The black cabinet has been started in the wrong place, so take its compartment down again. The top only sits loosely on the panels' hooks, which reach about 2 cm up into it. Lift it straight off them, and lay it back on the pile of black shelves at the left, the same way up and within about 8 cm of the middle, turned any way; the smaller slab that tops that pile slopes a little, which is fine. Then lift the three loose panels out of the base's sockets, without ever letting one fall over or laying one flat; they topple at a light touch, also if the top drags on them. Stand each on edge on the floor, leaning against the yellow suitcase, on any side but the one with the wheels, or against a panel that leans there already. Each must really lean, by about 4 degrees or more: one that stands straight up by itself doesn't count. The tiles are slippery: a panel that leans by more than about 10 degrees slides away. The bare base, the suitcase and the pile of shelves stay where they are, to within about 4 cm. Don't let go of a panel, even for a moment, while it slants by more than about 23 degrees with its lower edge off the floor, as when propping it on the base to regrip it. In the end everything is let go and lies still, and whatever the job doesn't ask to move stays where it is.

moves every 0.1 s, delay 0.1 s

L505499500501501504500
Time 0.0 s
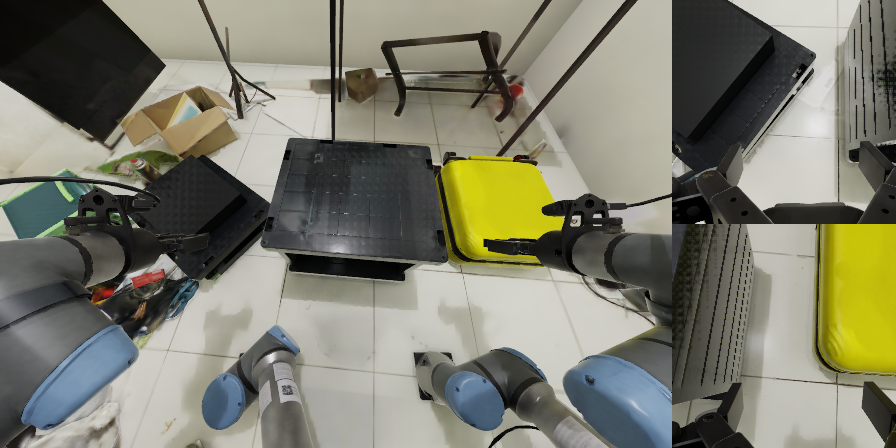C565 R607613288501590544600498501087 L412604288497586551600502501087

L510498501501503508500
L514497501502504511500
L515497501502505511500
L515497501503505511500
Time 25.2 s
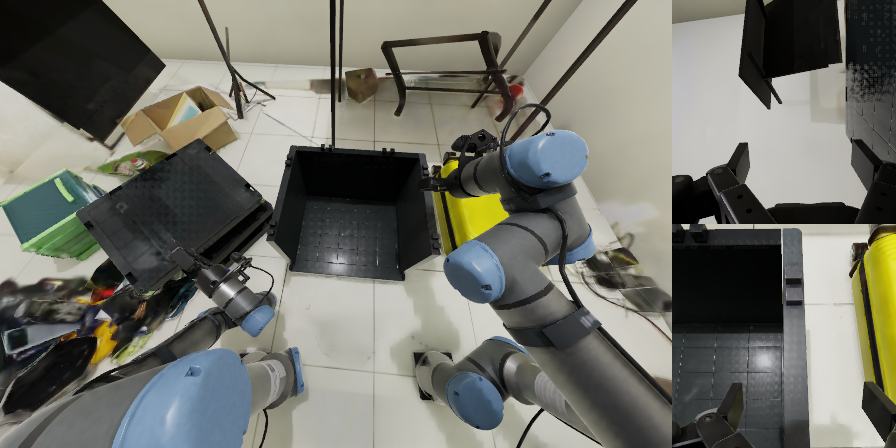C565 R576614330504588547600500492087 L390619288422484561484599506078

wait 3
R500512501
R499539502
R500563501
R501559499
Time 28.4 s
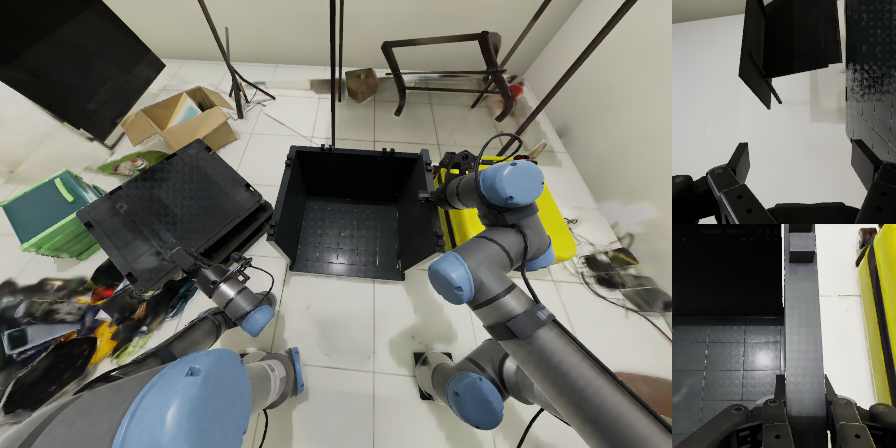C565 R575628330504588547600500492026 L390619288422484561484599506078

R504482500
R505483500
R505482499
R505482499
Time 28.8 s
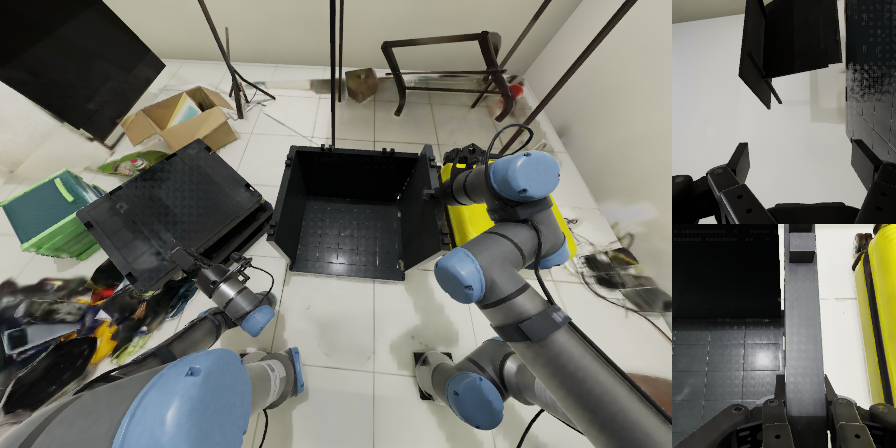C565 R577622330504588547600500492026 L390619288422484561484599506078

R503487499
R503488500
R504487500
R506482500
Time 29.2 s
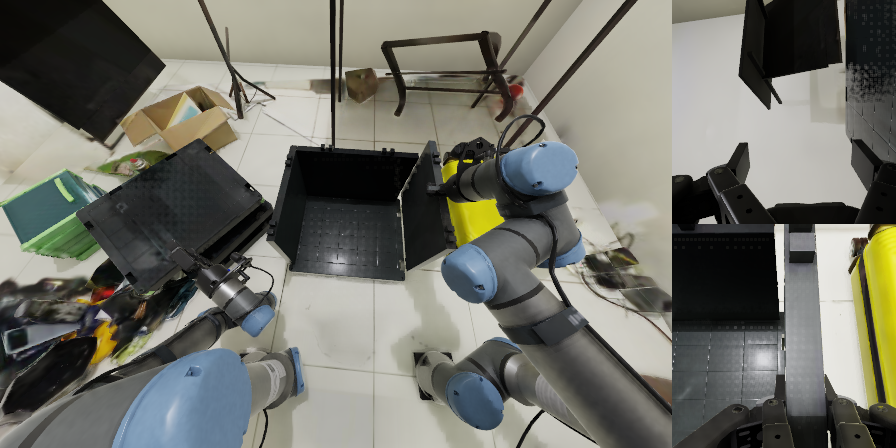C565 R578618330504588547600500492026 L390619288422484561484599506078

R506483499
R505483499
R505483499
R505482499
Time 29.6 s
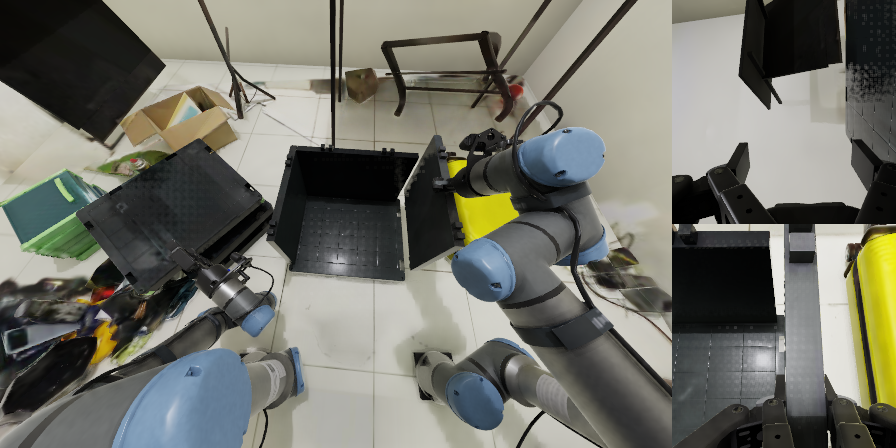C565 R580612330504588547600500492026 L390619288422484561484599506078

R506482499
R504487499
R504487499
R505487499
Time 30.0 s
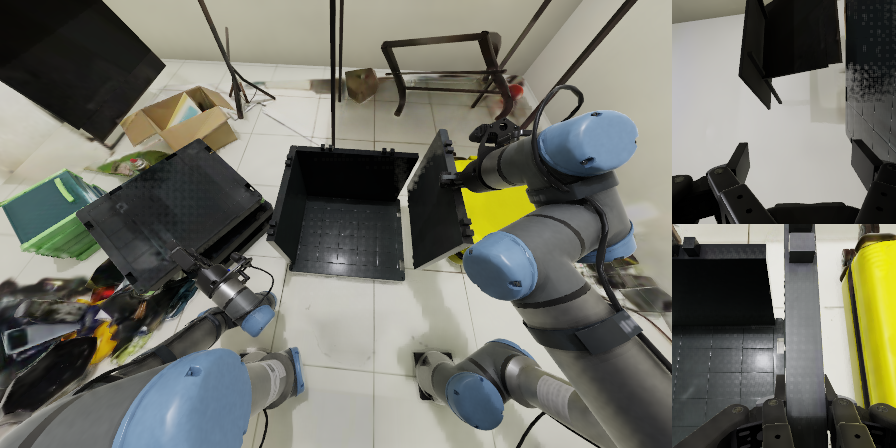C565 R581607329504588547600500492026 L390619288422484561484599506078

R506482499
R507483499
R506483499
R507484500
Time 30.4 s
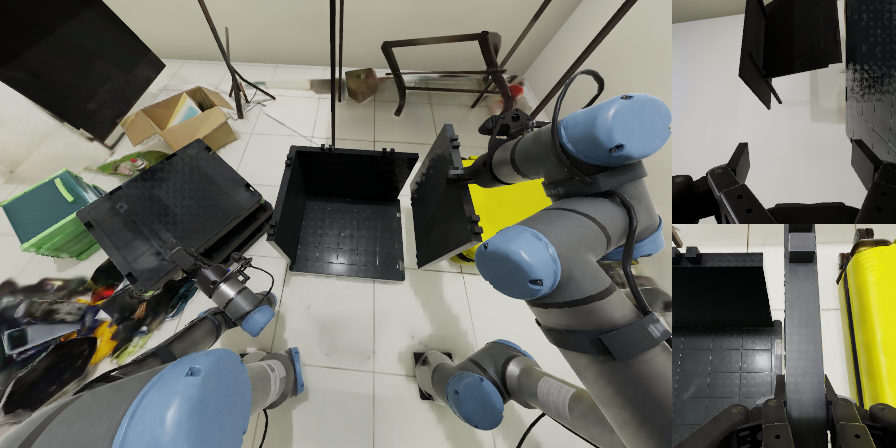C565 R583601329504588547600500492026 L390619288422484561484599506078

R506484500
R506484500
R504488499
R505489499
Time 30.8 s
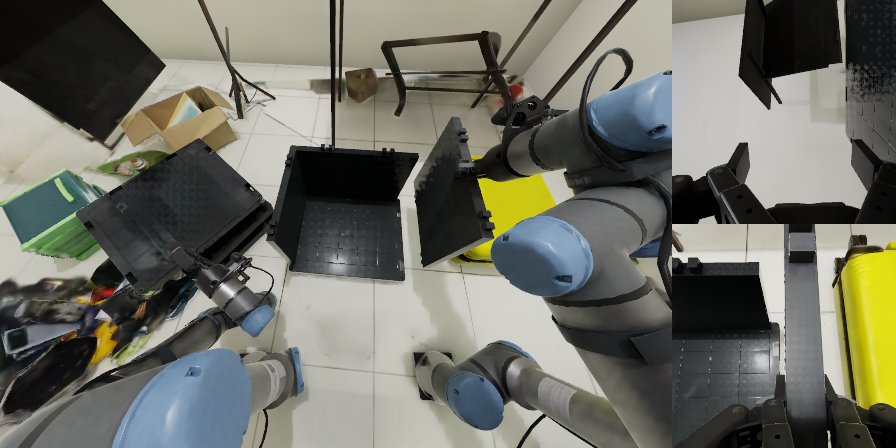C565 R585596329504588547600500492026 L390619288422484561484599506078

R507488499
R508484499
R508484499
R508484499
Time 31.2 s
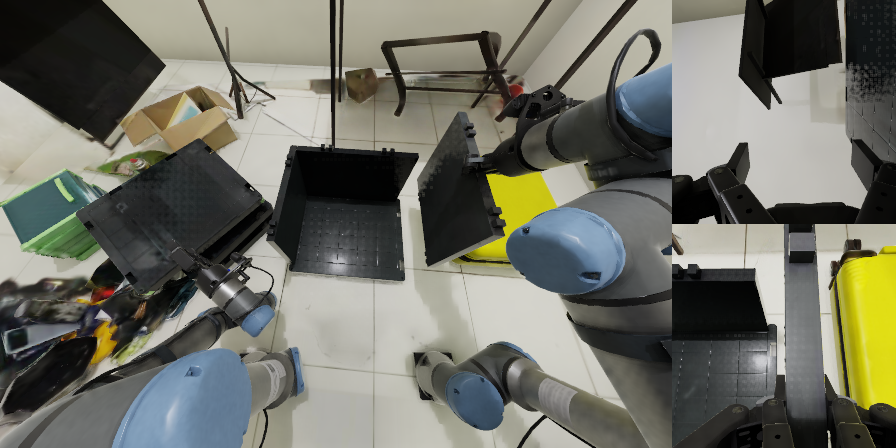C565 R587592328504588547600500492026 L390619288422484561484599506078

R508484499
R508485499
R508485499
R506489499
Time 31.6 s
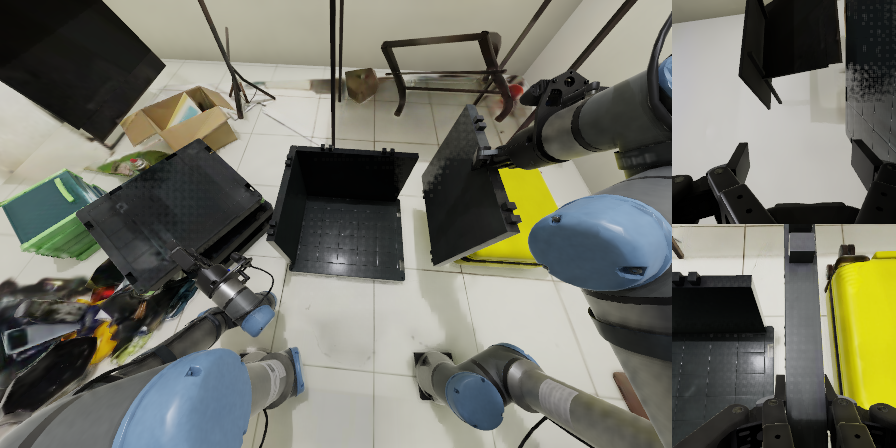C565 R590586328504588547600500492026 L390619288422484561484599506078

R503494500
hold
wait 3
R504498501
R514497506
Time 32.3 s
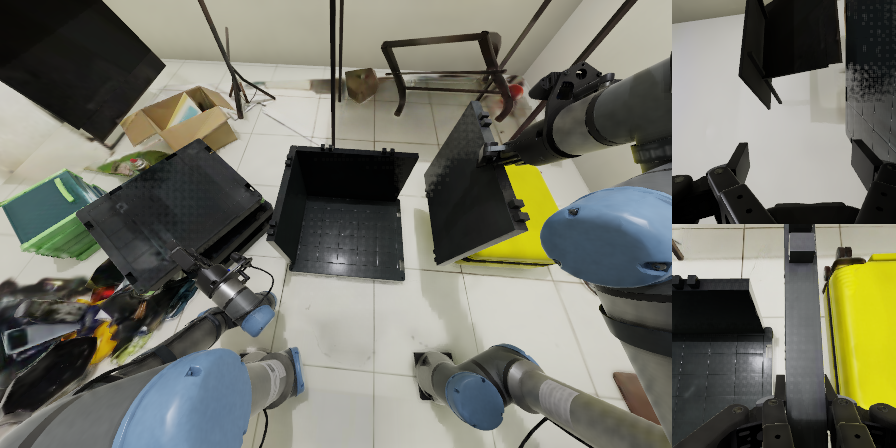C565 R591585328504588547600500492026 L390619288422484561484599506078

R530495513498501499490
R547493520
R564492523497501498490
R581493524497500499490
